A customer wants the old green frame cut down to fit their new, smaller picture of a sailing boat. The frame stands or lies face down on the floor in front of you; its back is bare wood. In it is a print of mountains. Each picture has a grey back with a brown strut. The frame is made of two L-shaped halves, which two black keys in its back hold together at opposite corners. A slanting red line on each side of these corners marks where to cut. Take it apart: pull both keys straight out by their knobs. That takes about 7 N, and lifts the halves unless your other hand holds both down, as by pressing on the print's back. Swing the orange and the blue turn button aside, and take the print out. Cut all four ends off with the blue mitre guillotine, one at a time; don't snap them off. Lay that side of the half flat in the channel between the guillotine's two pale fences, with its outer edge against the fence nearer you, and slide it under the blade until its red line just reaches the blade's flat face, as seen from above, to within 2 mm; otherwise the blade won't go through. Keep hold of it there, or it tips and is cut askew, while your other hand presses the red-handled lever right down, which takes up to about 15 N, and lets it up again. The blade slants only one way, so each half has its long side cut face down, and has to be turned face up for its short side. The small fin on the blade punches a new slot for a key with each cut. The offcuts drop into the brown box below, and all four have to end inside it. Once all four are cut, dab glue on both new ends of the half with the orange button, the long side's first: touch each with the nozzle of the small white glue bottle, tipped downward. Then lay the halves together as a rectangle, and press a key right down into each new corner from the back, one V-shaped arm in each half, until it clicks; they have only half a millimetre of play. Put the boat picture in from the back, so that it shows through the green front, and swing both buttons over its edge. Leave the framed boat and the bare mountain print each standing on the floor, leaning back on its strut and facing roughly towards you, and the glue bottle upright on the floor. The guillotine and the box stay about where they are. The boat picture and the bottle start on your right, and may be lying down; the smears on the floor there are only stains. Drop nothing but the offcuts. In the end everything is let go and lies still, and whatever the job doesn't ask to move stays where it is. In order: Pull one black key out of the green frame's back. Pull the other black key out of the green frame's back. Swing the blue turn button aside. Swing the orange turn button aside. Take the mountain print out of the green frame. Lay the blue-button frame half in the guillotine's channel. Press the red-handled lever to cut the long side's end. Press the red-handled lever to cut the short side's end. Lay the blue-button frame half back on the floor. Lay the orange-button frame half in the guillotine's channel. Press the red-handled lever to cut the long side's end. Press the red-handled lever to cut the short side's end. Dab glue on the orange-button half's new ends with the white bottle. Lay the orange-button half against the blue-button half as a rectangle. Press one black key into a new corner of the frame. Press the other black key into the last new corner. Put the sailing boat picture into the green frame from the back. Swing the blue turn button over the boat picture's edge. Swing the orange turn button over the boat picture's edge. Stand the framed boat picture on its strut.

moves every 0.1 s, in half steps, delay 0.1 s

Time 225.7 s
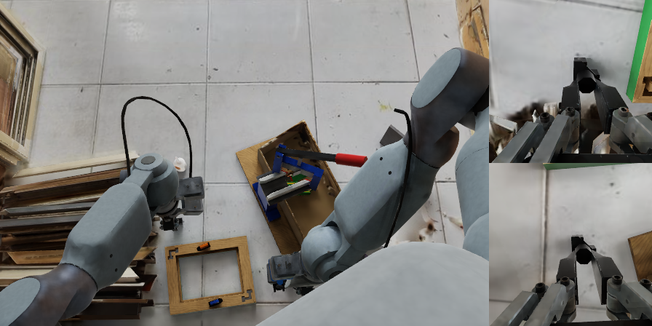C569 R529786290489599500487499599015e582646336 L458790328501600497516497401016e430668254

R501500498500500500486 L504500501500500500486
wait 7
R497480498 L500478497
R492460497 L499458494
R473456496 L498452489
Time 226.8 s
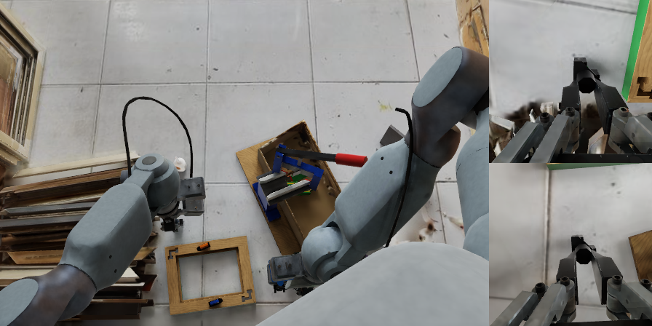C569 R529782290489599500487499599015e580645337 L458787326500600497517497402016e427667253

R457462492e460478516 L501460481
R439474486e434488514 L501474457
R433484484 L500484444
R434494483 L500494434
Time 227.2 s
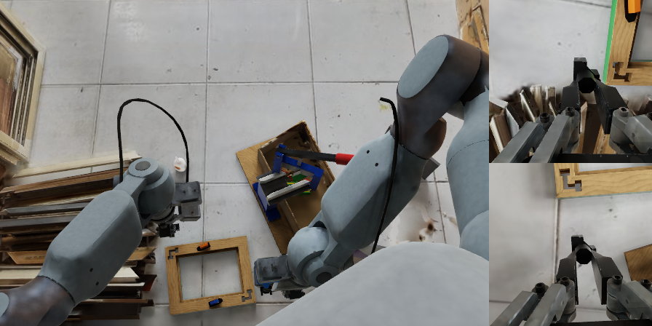C569 R520777286489599499487499599015e573643339 L457781319500600497517497402016e420665247

R436498487 L504498439501504498490e474512443
R454500489e434494503 L506498457e485514455
R463502493e431486505 L509500480
R467502501 L506500499
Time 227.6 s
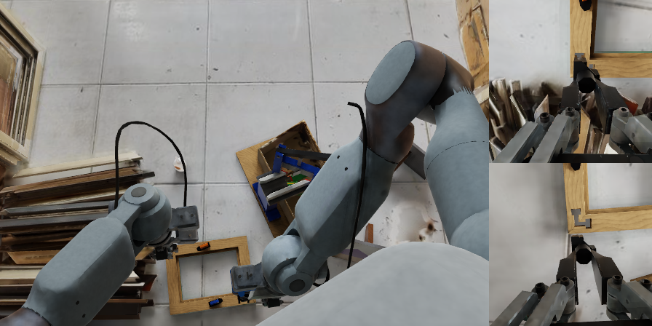C569 R509777283488599499487499599016e563644338 L457782309501600497516497401016e416666239

R473502500 L499502504
R475500497 L499502504
R476500495e457488499 L498502503
R482500495e453482501 L498502503e509512491
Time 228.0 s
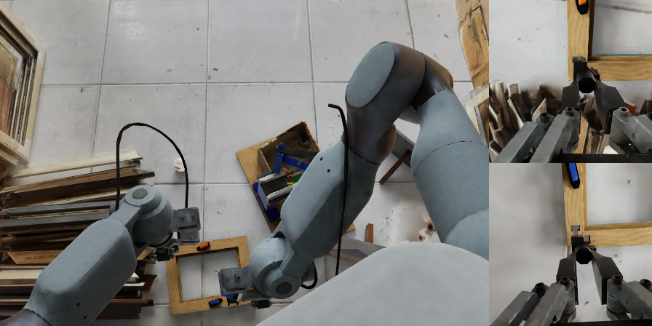C569 R505777282489599499488500599016e556644338 L458782309501600497516497401016e416667238

R489504505 L498506503e511516491
R498510506 L502510501
R499512504 L500506503
R500514500 L498502503
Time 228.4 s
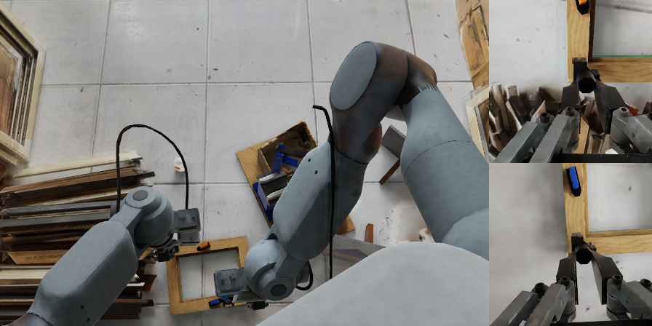C569 R504778282489599500487499599016e551643338 L457784309501600497516497401016e417669237

R500510500 L499498504
Re488496499 L498498503
Re490494500 L498498503
L498498503
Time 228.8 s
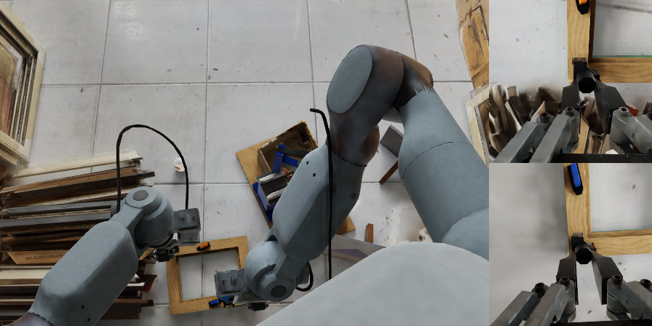C569 R504780282489599500487499599016e550643337 L457784309501600497516497401016e418669237

L498498503
L498498503
hold
hold
hold
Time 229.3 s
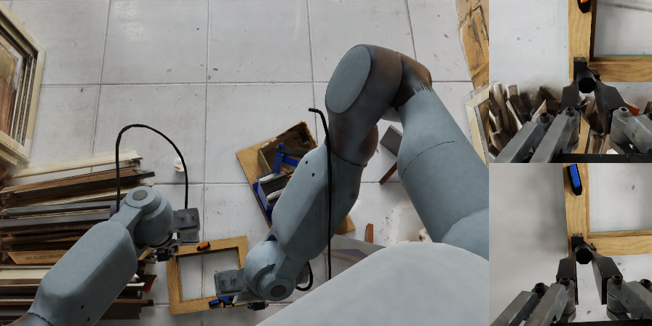C569 R504780282488599500487499599016e550643337 L457784309501600497516497401016e418669237

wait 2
R500500497 L499502502
R500502497500498500490 L496504502
R501506498 L497508500
R501510498 L498512499
R501512498 L501514498
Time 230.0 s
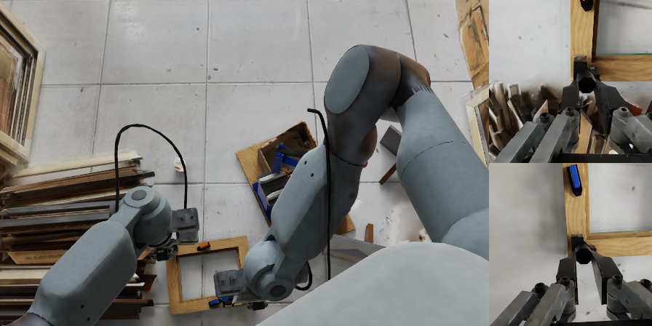C569 R504780283489599500486498599016e549643337 L457785310501600498515498401016e418669237

R501512496 L498512499
R501508498 L498510499e512514494
R501508498 L500510500e510514493
L500508497
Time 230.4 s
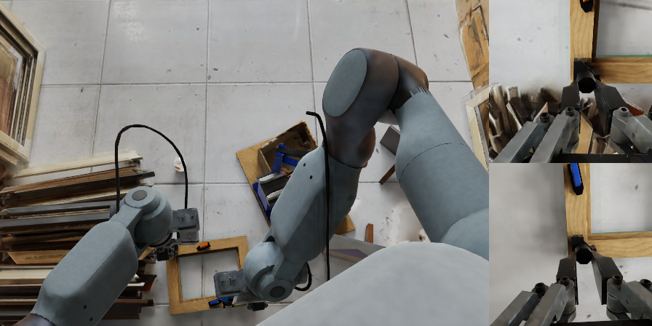C569 R504782282489599500486499599016e549644337 L457785310501600498516497401016e419670237

L500508497
L500508497
L500508497
L500508497
L500508497
L500508497
L500508497
L500508497
L500508497
L500508497
L500498497
L500486497
L500490497
L498498499500502500490
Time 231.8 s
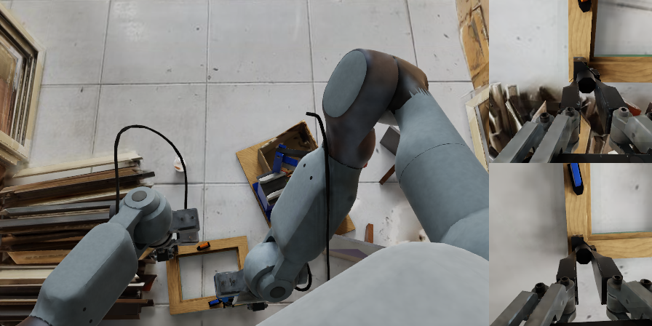C569 R504782282489599500486499599016e549644337 L457784310501600498516498401016e419671236

L497508498
L497512498e512514494
L498514496e516518492
L503514495
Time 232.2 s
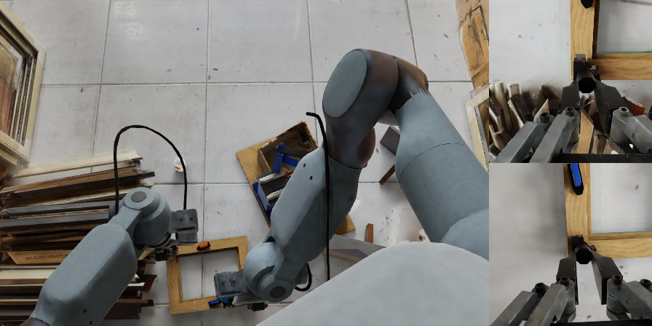C569 R504782282489599500486499599016e549644337 L456785310501600498515498401016e419671235

L503510495
L503510495
L503510495
L503510495
L503510495
L503510495
L502510494
L502510494
L503510495
L503510495
L502510494
L502510494
L503510495
L503498495
L503488495
L505492493
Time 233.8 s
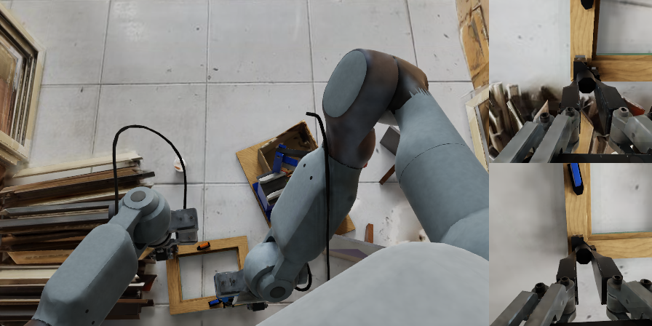C569 R504782282489599500486499599016e549644337 L457784310501600498515498401016e420672235

L505498496
L502506497
L501510498e515516493
L501514498e517520490
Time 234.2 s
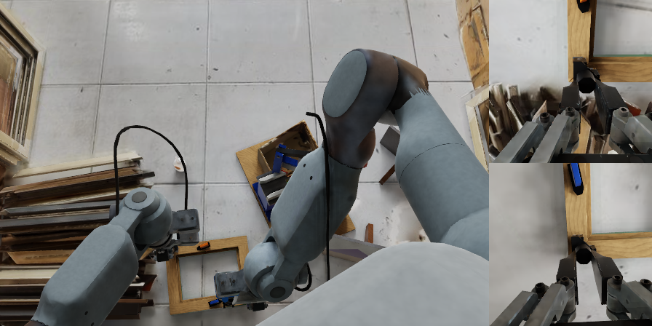C569 R504782282489599500486499599016e549644337 L457785310501600498514498401016e420673234

L503514495
L501510496
L502504497
L502502497
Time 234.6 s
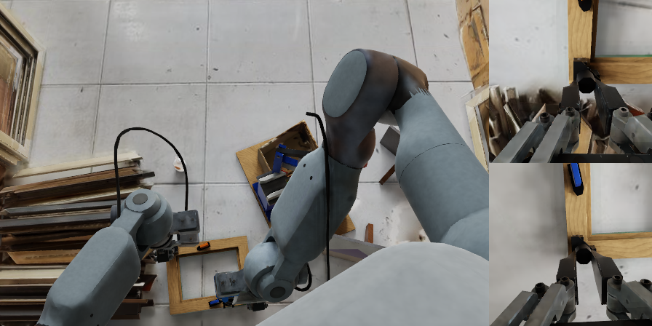C569 R504782282489599500486499599016e549645337 L457786310501600498515498401016e422675233

L502502497
L502502497
L502502497
L502502497
L502502497
L502502497
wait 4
R500506500 L501506498
R500512500 L501512498
R499514502 L500516500
R499516502 L500516500
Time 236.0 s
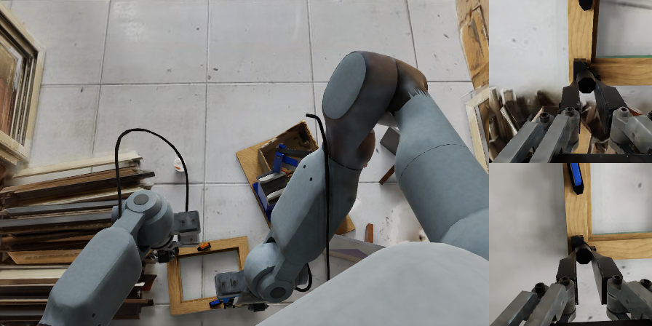C569 R504784282489599499486499599016e549645336 L457788309501600498515497401016e423675233

R499516502 L500514500
R498516503 L500514500e516514494
R498510503 L499510502e513514495
R498504503 L499504502
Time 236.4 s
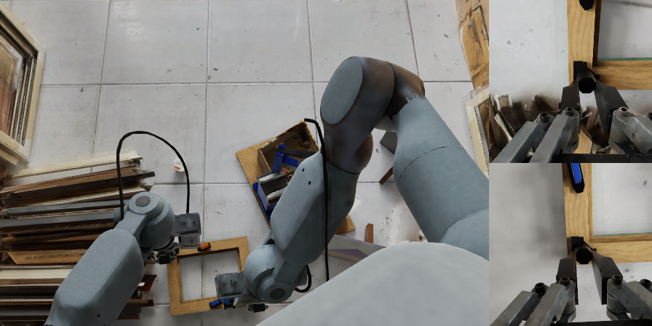C569 R504785282489599499486499599016e548647335 L457790309501600497515497401016e424677233

R500500500 L500500500
R500500500
R500490500
R500492500
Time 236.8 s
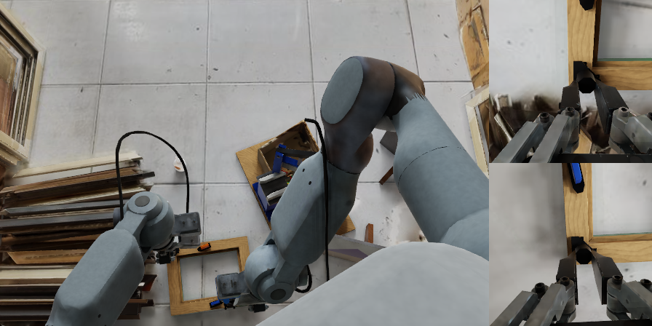C569 R504785282489599500486499599016e549647336 L457790309501600497515497401016e425677232

R500494500
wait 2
R499500502
R499504502
R499506502
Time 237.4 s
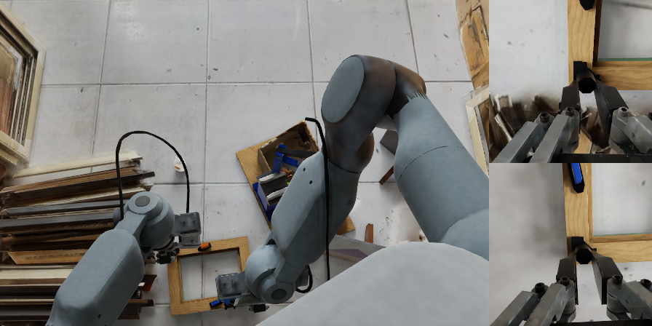C569 R504785282489599499486499599016e549646336 L457790309501600497515497401016e425677232

R499506502
R497504500
hold
hold
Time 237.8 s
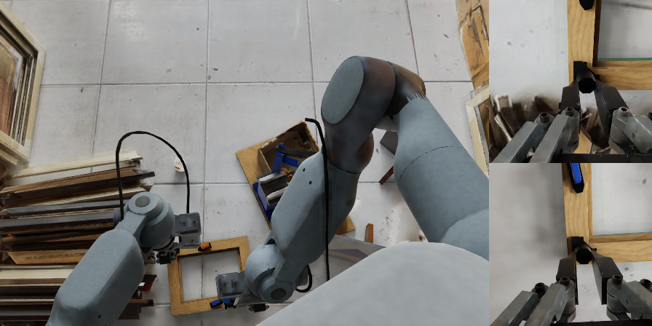C569 R504786282489599500486499599016e549647336 L457790309501600498515497401016e425677232

hold
R497500500500500500520 L497500500500500500520
R498500499500500500520 L498500499500500500520
R498500499500500500517 L499500502500500500518
R498500499500500500506 L498500503500500500507
L498498503
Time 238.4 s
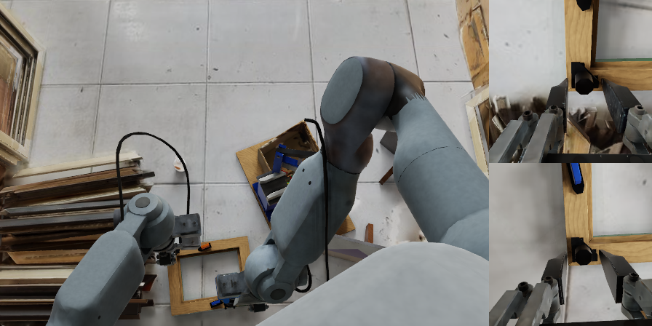C569 R504786282489599500486499599034e548647335 L458790309501600497515497401034e424677232

L498496506
L498496506
L498496506
R500474500 L494476501
R502448501 L491454496
R505436521500496500515 L483452493502498494488
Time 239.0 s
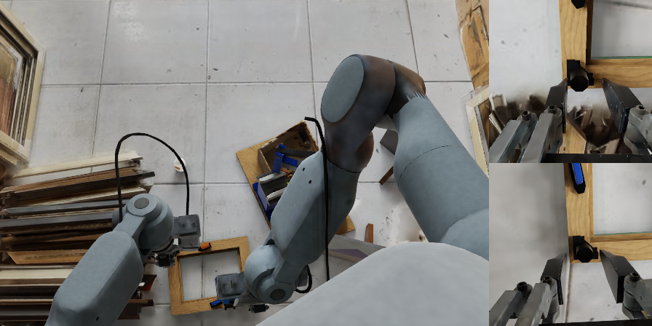C569 R504781282489599500486499599035e550643337 L456787306501600496515496401035e422676230

R513438536498494499515 L481462492504498488488
R518440547501492498511 L474470484505498486491
R516460533 L485480490504500491500
R517462532501496498500e495440514 L485484487503500490500
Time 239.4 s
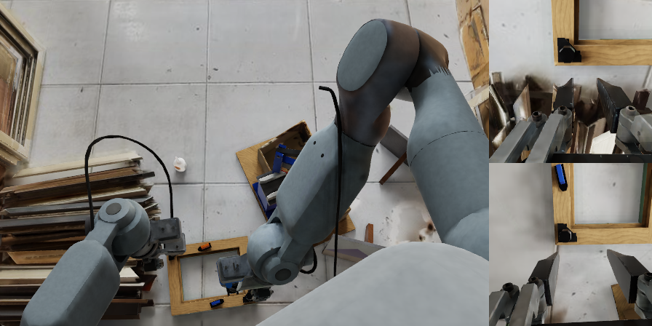C569 R506770289490599500482499598050e553631342 L452782303509600498516496401024e416673223

R522456542500494497500e497422515 L483482483503498485500
R520448558501492498500 L466482476505496486500e479490446
R517464542 L479486485504498491500
R519464538501496498500e499438504 L483484486503498490500
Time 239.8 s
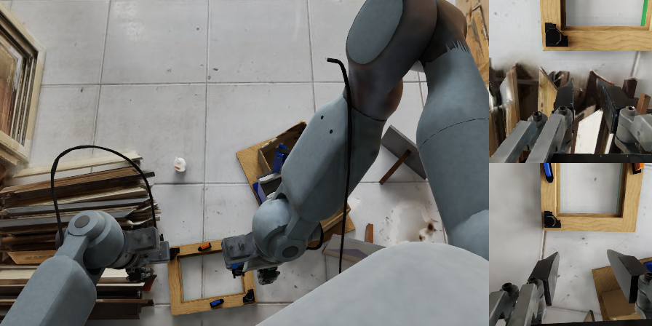C569 R509762297491600499479499598050e554618344 L448780298518598499516497401023e412671215

R522456542500494497500e496422502 L480480483504500488500
R520448558502494497500 L466482476504498488500
R517464542 L479486485503498490500
R518464540501496498500 L477486484503498490500
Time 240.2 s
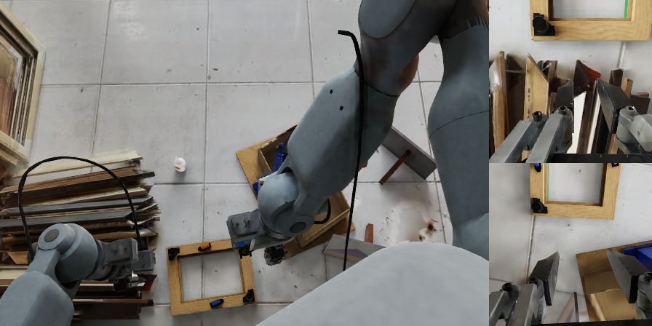C569 R513754305492600499475499597050e555605344 L444777293527596501516496401023e409668208

R523456543500494497500e503428492 L475482480504498488500
R520448558501496498500e504416488 L462482473504496488500
R514464542 L478486487504498491500
R518464540501496498500 L478488487504498491500
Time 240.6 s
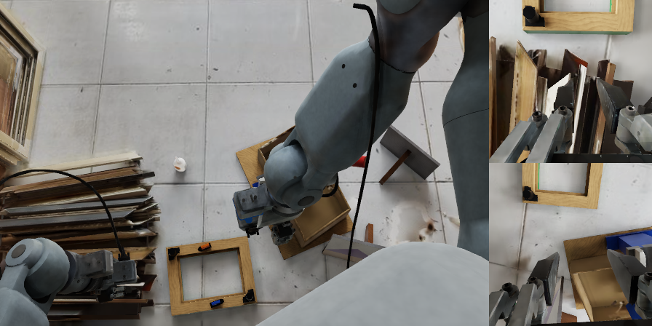C569 R516746314493600498472500596050e557592343 L439774288535594503517497401023e406665201

R522456542500494497500 L475484480502498487500
R521446557502496497500e514428480 L461484472501498488500
R514462542e503446482 L471488482501498491500
R517462542503494500500 L477488481501498491500
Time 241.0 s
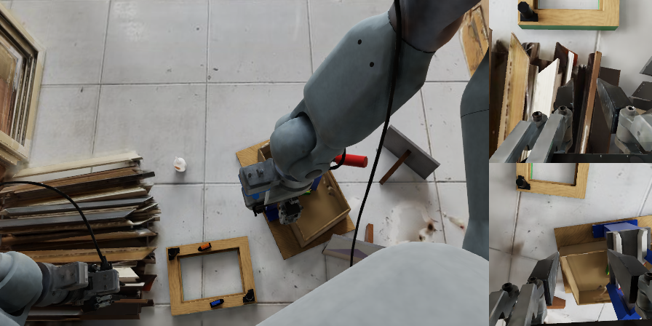C569 R519737322495600498469501595050e561582340 L435771284543590504517497401023e404662196

R522456545500492500500 L473486476504498488500
R524448556501496498500 L462484471502496487500
R517464542 L471490482501496491500
R517464542501496498500 L485496497
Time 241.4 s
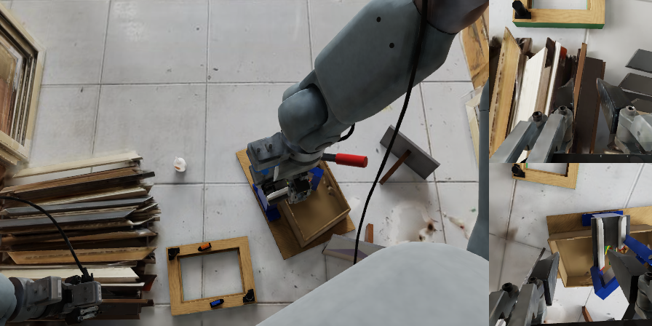C569 R523729330496600498465501594050e564573336 L431769279550586506518497402023e403659193

R525456545498494499500 L496498502
R524448559503494500500 L497496505
R519464543 L497496505
R521466539501496498500 L498498503
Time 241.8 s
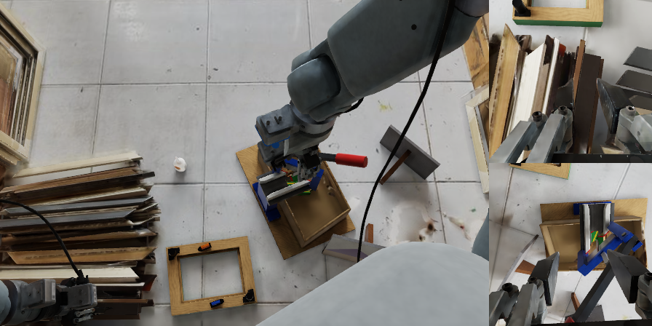C569 R527721338497600497460501592050e568566333 L431769279551586506518497402023e403659192

R529460545498494499500 L498498503
R525462547 L498498503
R531466546503496500500 L498498503
R538466547501492498500
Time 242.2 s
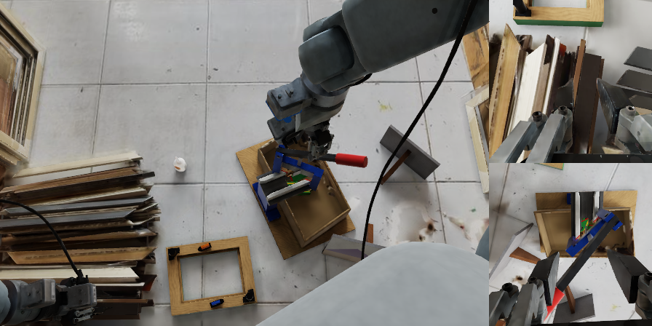C569 R532714345498600496456502590050e572561329 L431769279551586507518497402023e403659192

R549470552501492498500
R556476552503492500500
R562490544501492498500e553504494
R566500539501492498500e560514498
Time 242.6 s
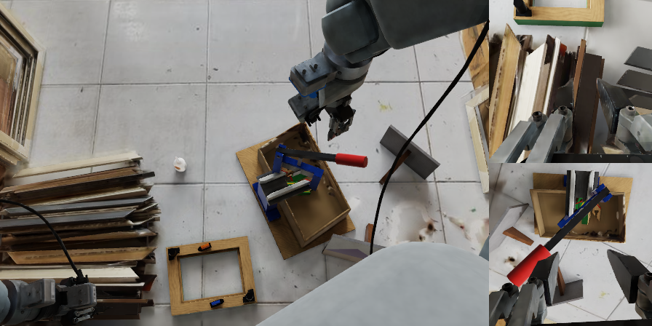C569 R542709355500600497449502586050e578559327 L430769279551586507518497402023e403659192

R564514531502492501500
R566522525503492500500
R566532517501494498500
R565538512501494498500e559538507
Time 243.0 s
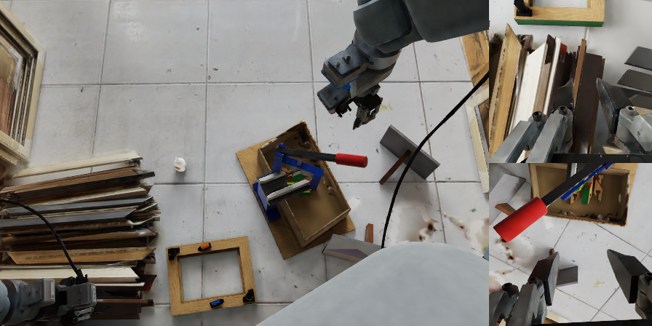C569 R553712360500600499444501583050e586562327 L430769279551586507518497402023e403659192

R565542509501494498500e569546507
R557544506500496500500
R554544506500494500500
R561548504501496498500e547544504
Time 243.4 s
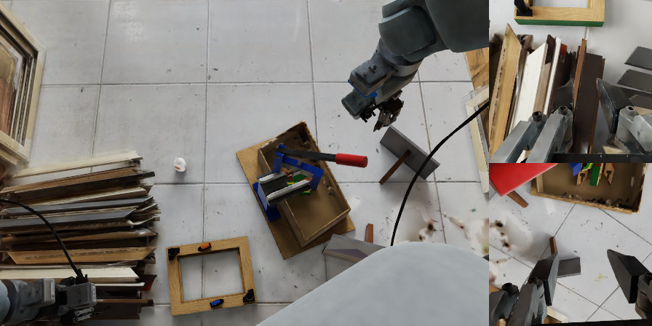C569 R566722362500600500439500579050e596570329 L430768279551586507518497402023e403659192

R559550503501496498500e556550500
R553550501500496500500
R550550506500496500500
R555552505501496498500e537546499
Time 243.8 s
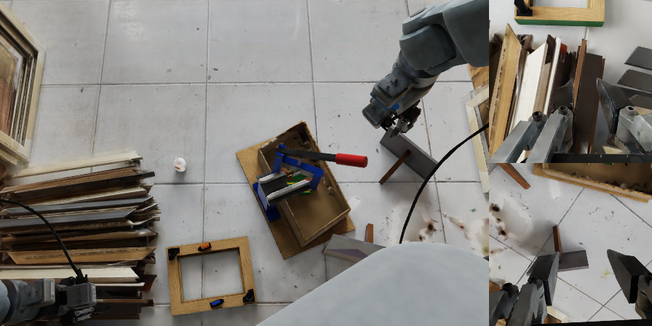C569 R577732364501600501436500577050e604579330 L430768279551586507518497402023e403659192

R559554500501496498500e545552495
R552552500501498498500
R548552505501496498500
R548554505503494500500e524546500
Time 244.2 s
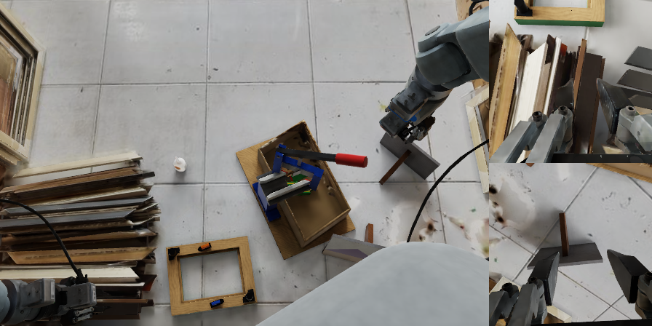C569 R587742364502600502433500574050e609587330 L430768279551586507518497402023e403659192

R533534501e529534494
R528530498
R524530505500498500500
R534534500500498497500
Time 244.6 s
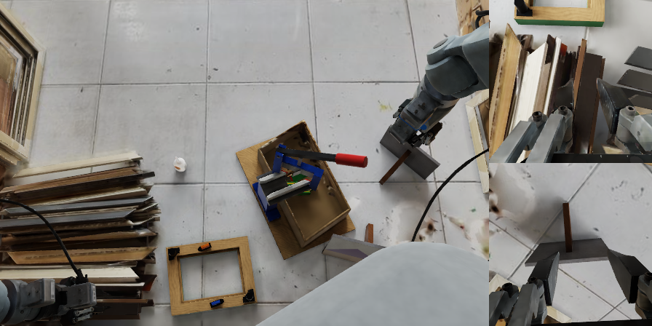C569 R594750365502600503432499573050e611593330 L430768279551586507518497402023e403659192

R520520502e511520498
R513516502e512518496
R512518501502498501500
R516520499
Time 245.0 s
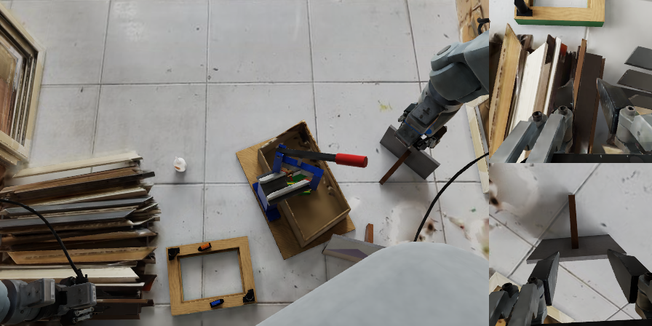C569 R597754365503600504430499572050e612597331 L430768279551586507518497402023e403659192

R514516498
R510514500
R509514501
R509512501500498500500
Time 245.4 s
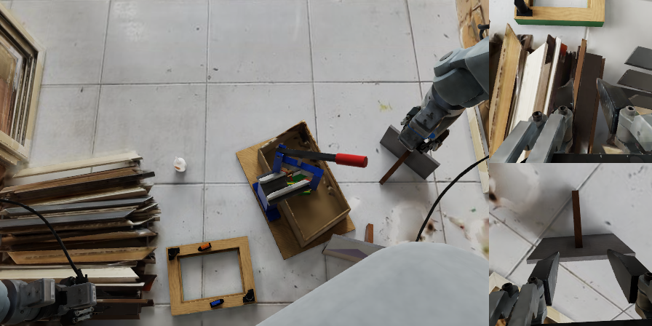C569 R599757365503600504430499572050e612599331 L430768279551586507518497402023e403659192

R507512500
R504508501
hold
hold
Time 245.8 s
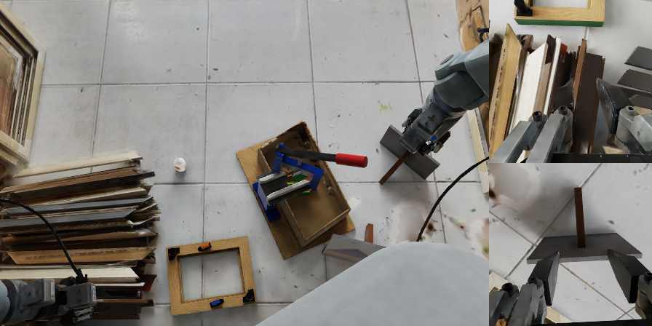C569 R600758365503600504430499571050e611601332 L430768279551586507518497402023e403659192

hold
hold
R500520500500498500490
R500542500501498498490
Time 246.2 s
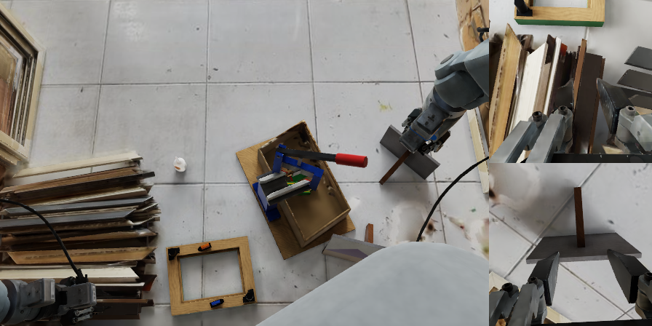C569 R600760366502600504429498571048e610602333 L430768279551586507518497402023e403659192

R501552498500500497493
R503554500
R503546502500498500491
R506540502500498500491
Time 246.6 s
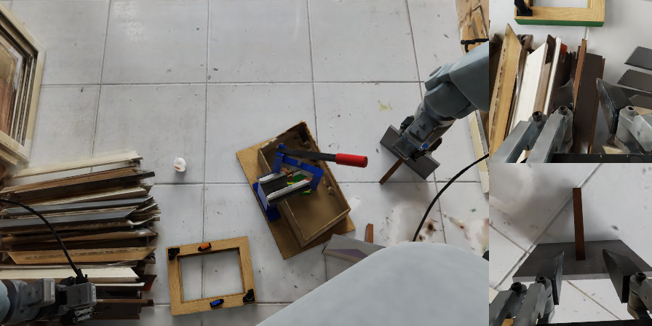C569 R600770366503600504429499570039e605610336 L430768279551586507518497402023e403659192

R506536502500500500494
R503532502
R504522501
R502518501
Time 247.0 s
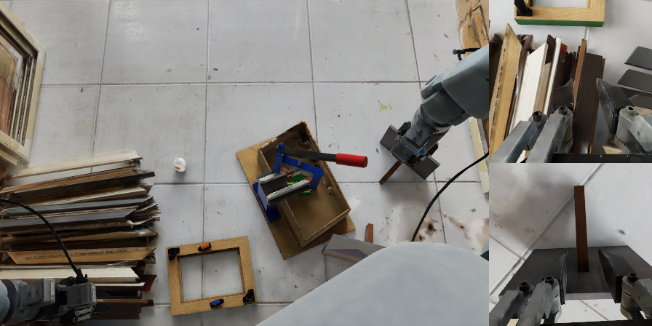C569 R600776366503600504429499570033e602616337 L430768279551586507518497402023e403659192

R502516501
R502516501e502518497
R502516501e502516497
R503514500
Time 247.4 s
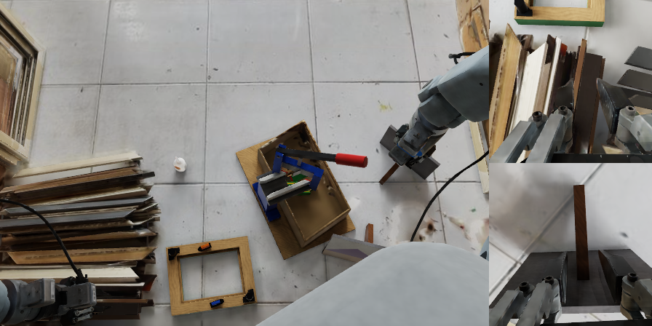C569 R600779366503600504428499570033e601619337 L430768279551586507518497402023e403659192

R504514501
R500510503
R502504501500500500468
R500500500500500500468
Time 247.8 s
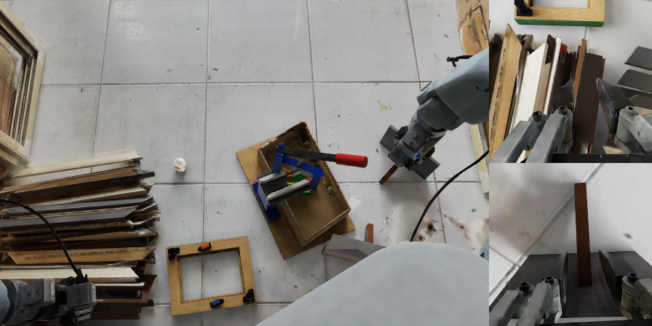C569 R601781366503600504429499570022e600621337 L430768279551586507518497402023e403659192

R500500500500502500479
R500500500500502500489
R500500500500500500489
R501500498500500500490
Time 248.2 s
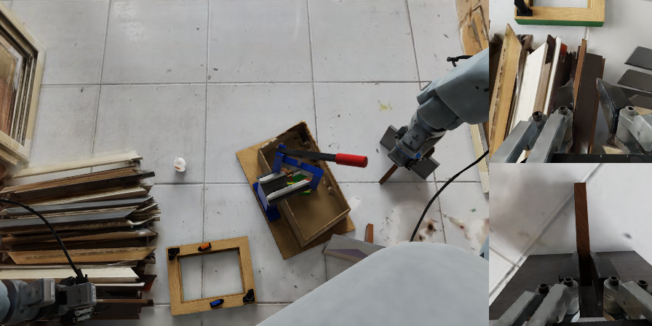C569 R600781366503600504429499570012e601620337 L430768279551586507518497402023e403659192

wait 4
R500486500
R500470500
R503476502502548501490
R503490500503594502490
R500500497503608502490
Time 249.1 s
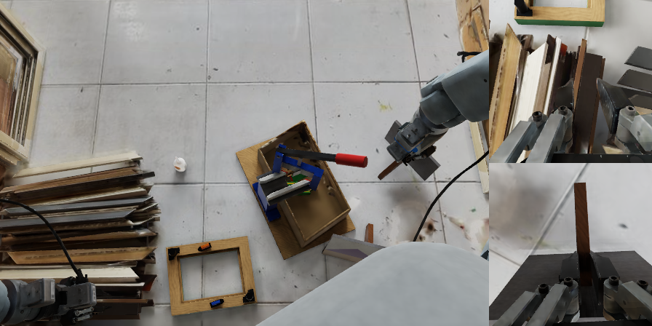C569 R601778366504600505457497590012e606619335 L430768279551586507518497402023e403659192

R497500498502608504490e553520467
R498500499502608504490e555522463
R500500500504608505490
R497500500504608505490
